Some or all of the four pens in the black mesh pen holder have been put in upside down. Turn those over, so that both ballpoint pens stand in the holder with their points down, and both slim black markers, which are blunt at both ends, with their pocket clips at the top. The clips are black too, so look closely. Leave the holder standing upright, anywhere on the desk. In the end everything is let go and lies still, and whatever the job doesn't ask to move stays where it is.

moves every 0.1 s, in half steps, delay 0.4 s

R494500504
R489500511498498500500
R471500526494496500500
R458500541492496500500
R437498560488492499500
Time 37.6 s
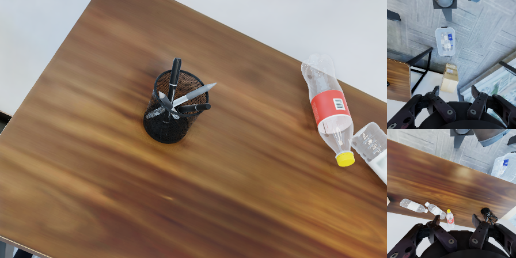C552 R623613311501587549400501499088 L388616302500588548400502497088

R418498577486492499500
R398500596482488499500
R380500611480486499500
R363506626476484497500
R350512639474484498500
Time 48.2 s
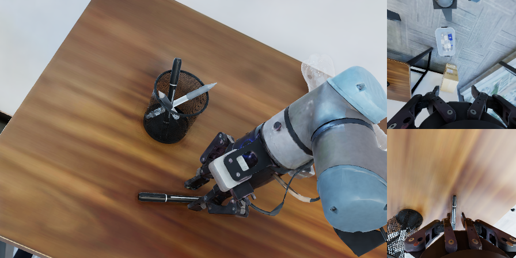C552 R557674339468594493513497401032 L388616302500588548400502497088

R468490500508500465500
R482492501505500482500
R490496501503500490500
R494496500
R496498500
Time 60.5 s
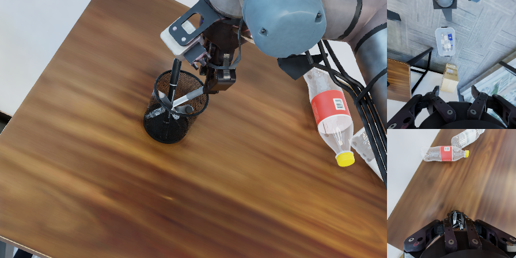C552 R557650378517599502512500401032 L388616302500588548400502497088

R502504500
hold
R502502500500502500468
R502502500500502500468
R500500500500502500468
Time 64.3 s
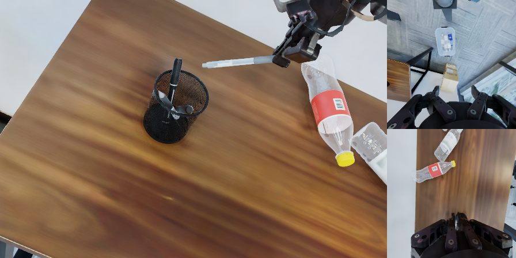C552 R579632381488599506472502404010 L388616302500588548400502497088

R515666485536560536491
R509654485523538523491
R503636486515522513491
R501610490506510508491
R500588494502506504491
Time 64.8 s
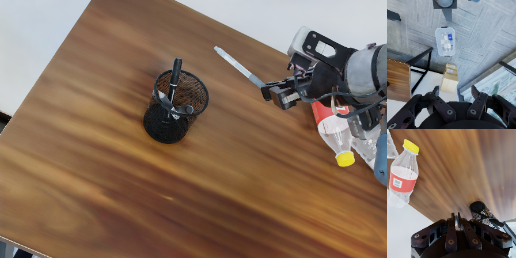C552 R584653382465583543423501436010 L388616302500588548400502497088

R500562496
R500544496
R500528498500500500523
R500516498500500500523
R500510498500500500523
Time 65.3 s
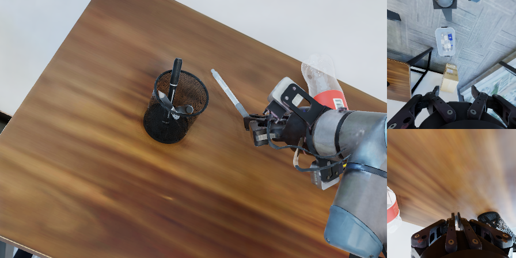C552 R585673381465577554416500446010 L388616302500588548400502497088

R500506498500500500523
R494498506492500494511
R489492515483500489500
R474478536460500474500
R461464554440500462500
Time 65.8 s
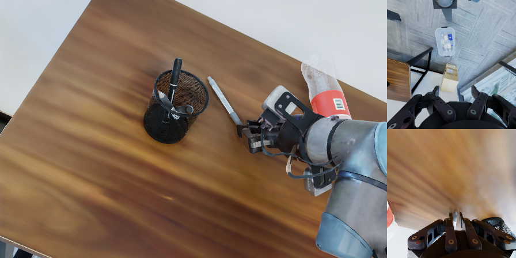C552 R585677380466576554415500447027 L388616302500588548400502497088

R448458575417500447500
R439452586402500438500
R437458588396498434500
R435464586396498432500
R442474572408498441500
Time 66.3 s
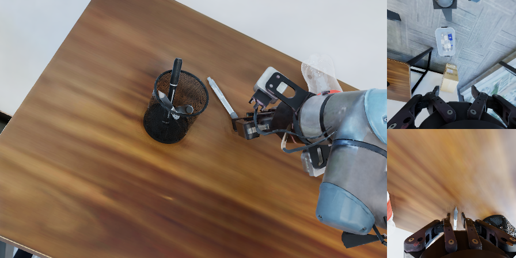C552 R583676385473586543415500447033 L388616302500588548400502497088

R449482559423498449500
R462488538442498461500
R473494520460498472500
R484498507477498483500
R492500500489498491500
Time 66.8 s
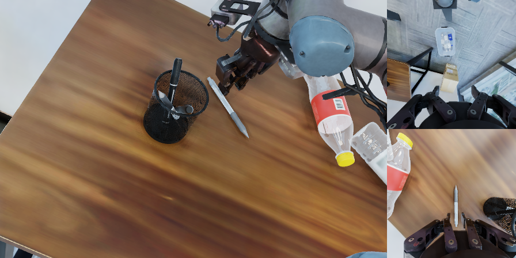C552 R575671398500600499415499447033 L388616302500588548400502497088

R496500498496500496500
hold
hold
hold
hold
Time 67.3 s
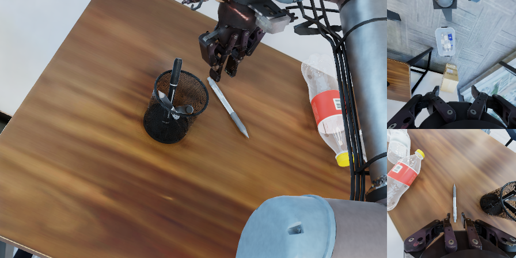C552 R572670402514597479415500447033 L388616302500588548400502497088

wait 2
R498508502
R498516504
R496530506
R496542508500498500500
R496548508
R498550506
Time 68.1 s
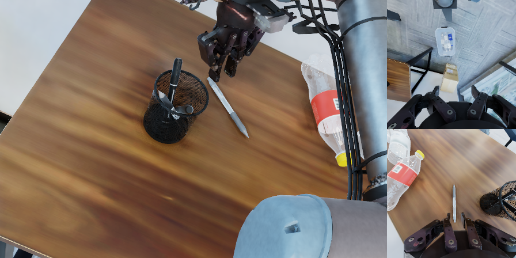C552 R571670402514597478415500447033 L388616302500588548400502497088

R498540504
R500530502
R500520500
R500512500
R500508500
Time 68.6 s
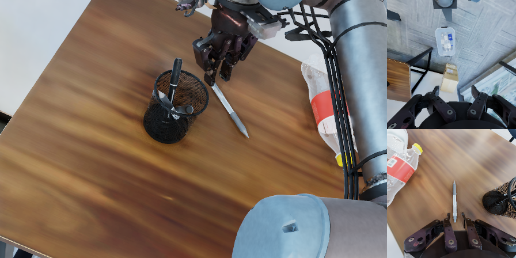C552 R571675403514597479416500446033 L388616302500588548400502497088

R500506500
R500504500500500500468
R500504500500500500468
R500502500500500500468
hold
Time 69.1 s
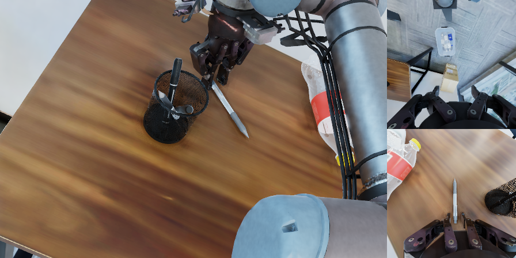C552 R571678403514597478416500446033 L388616302500588548400502497088

R500498500500500500484
R500498500500500500492
R500488500500500500492
R500480500500500500492
R500454500500504502492
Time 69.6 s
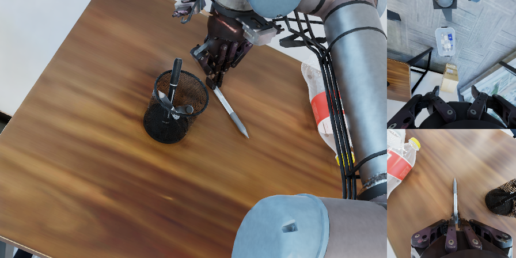C552 R571679403514597478416500446008 L388616302500588548400502497088

R500432498502508502492
R500400492510524505492
R501376486517540509492
R501350478531566512492
R500330472541586514492
R502324464553610511492
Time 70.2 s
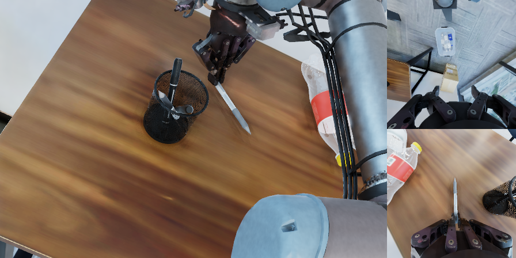C552 R570674403514597478415500447008 L388616302500588548400502497088

R503320458563628508492
R505328452572642498492
R507336447578654489492
R509360443577658473492
R506380440574662464492
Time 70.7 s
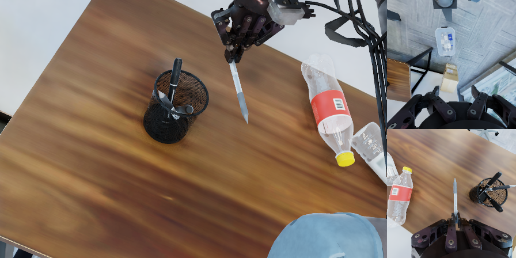C552 R570653400503600492402502480008 L388616302500588548400502497088

R509412441565658454492
R509434441559656446492
R509454443549644443492
R507468447541634441492
R505478456529614446492
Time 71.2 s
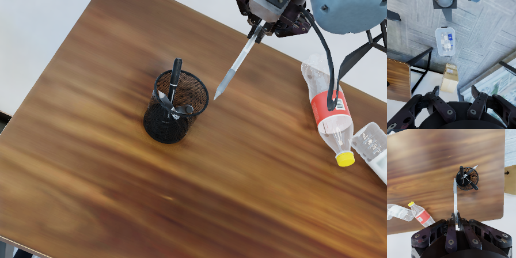C552 R571631392518596521416504554008 L388616302500588548400502497088

R504484464521594453492
R503488476514566465492
R501492484509540477492
R502494492505522486492
R500496496504510494492
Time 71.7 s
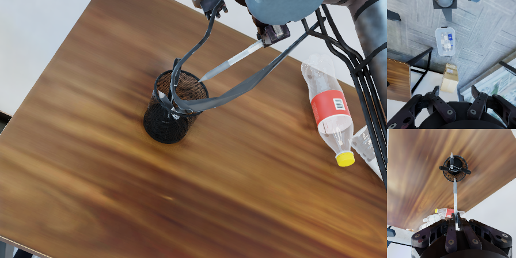C552 R573625385556582514472503596008 L388616302500588548400502497088

R500498498502506496492
hold
hold
hold
hold
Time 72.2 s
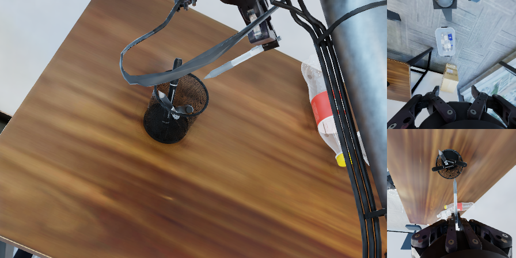C552 R573624382568574504494500600008 L388616302500588548400502497088

hold
hold
R496508496500504502492
R492518494500508502492
R481540491500510502492
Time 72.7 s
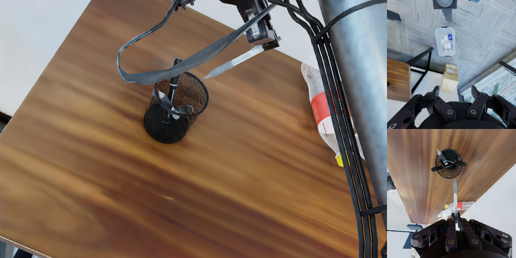C552 R573624382568573503495500600008 L388616302500588548400502497088

R469560492500510500492
R460580494500508500492
R452598495
R448604497
R446604497
R448596497
R452586497
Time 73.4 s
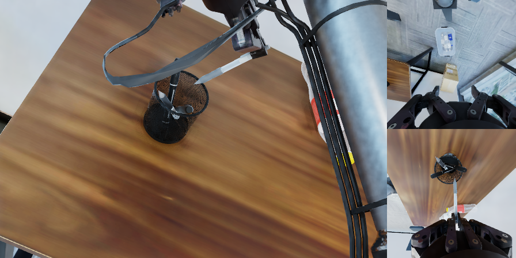C552 R570630381568573500499500600008 L388616302500588548400502497088

R460570498
R468556498
R478538499
R484526499
R490516499500500500524
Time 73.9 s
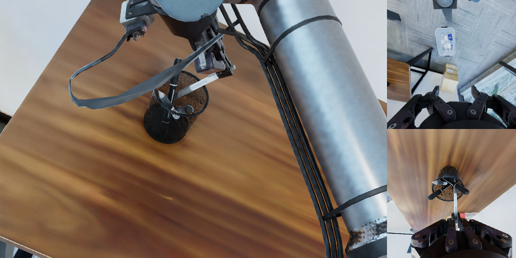C552 R563643381568573500500500600008 L388616302500588548400502497088

R494510498500500500524
R496508498500500500524
R498506498500500500524
R496498498498500500512
R494488498
